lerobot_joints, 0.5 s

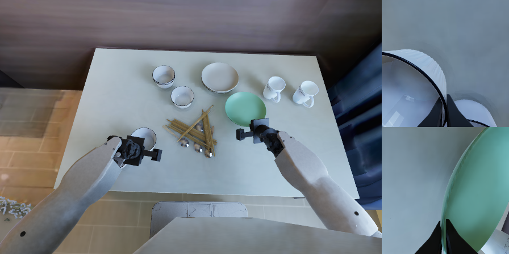R joints 8 -34 24 100 60 -16 39, 501 -226 60, 62 11 -78, 77 13 63, 4. L joints -15 44 -21 -116 -55 23 70, 364 260 91, 20 -3 -98, -96 17 -21, 5. Torso joints -442. Base. Head 0 67. Camera 159 60 841, 39 -1 -92, 1 -100 1
{"right_j1.pos": 7.7, "right_j2.pos": -33.9, "right_j3.pos": 24.0, "right_j4.pos": 100.4, "right_j5.pos": 59.6, "right_j6.pos": -16.1, "right_j7.pos": 39.2, "right_grip.pos": 5, "left_j1.pos": -14.7, "left_j2.pos": 44.0, "left_j3.pos": -21.1, "left_j4.pos": -115.6, "left_j5.pos": -54.9, "left_j6.pos": 22.8, "left_j7.pos": 70.0, "left_grip.pos": 6, "t1.pos": -441.5, "forward.pos": 0.0, "left.pos": 0.0, "turn_left.pos": 0.0, "pan.pos": 0.0, "tilt.pos": 66.6}

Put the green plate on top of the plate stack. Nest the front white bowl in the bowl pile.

{"right_j1.pos": 7.2, "right_j2.pos": -35.7, "right_j3.pos": 23.2, "right_j4.pos": 106.7, "right_j5.pos": 59.3, "right_j6.pos": -18.4, "right_j7.pos": 45.0, "right_grip.pos": 0, "left_j1.pos": -4.6, "left_j2.pos": 40.6, "left_j3.pos": -23.5, "left_j4.pos": -111.8, "left_j5.pos": -55.8, "left_j6.pos": 23.4, "left_j7.pos": 75.6, "left_grip.pos": 0, "t1.pos": -441.5, "forward.pos": 0.0, "left.pos": 0.0, "turn_left.pos": 0.0, "pan.pos": 0.0, "tilt.pos": 66.7}
